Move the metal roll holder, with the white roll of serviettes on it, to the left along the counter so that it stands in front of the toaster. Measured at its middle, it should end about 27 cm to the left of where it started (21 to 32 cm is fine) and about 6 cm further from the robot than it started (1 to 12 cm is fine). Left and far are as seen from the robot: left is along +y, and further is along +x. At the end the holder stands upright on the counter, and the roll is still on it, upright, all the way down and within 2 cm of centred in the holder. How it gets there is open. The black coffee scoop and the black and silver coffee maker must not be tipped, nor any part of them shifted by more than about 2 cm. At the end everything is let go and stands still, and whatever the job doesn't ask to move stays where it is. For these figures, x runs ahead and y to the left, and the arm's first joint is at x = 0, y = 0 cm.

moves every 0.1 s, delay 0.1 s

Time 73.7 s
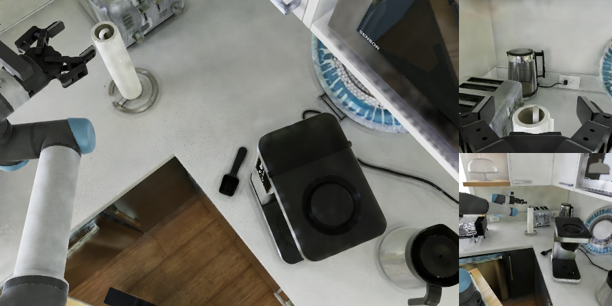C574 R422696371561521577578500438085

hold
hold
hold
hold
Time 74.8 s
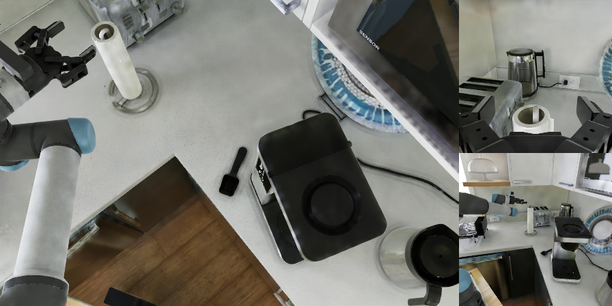C574 R422696371561521577578500438085

done
